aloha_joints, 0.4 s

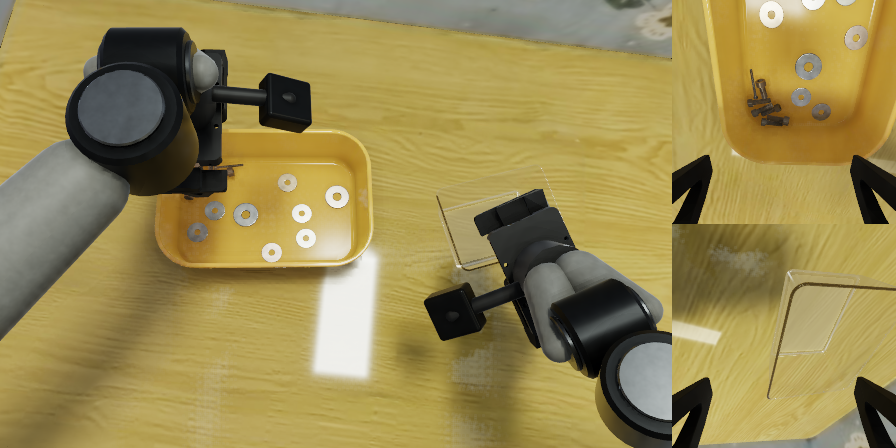R joints -60 56 -90 -125 -34 51 -55, 385 -166 101, 32 -17 -93, 89 39 24, 89. L joints -43 39 -45 -103 -35 43 -90, 504 162 136, 0 0 -100, -100 0 0, 89. Camera 269 68 656, 28 -7 -96, -5 -100 6
[-0.745, 0.680, -0.790, -1.792, -0.608, 0.747, -1.577, 0.99, -1.055, 0.978, -1.567, -2.186, -0.591, 0.895, -0.957, 0.99]

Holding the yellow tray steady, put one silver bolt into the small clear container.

[-0.745, 0.680, -0.790, -1.792, -0.608, 0.747, -1.577, 0.99, -1.165, 0.671, -1.790, -1.926, -1.006, 0.767, -0.895, 0.99]
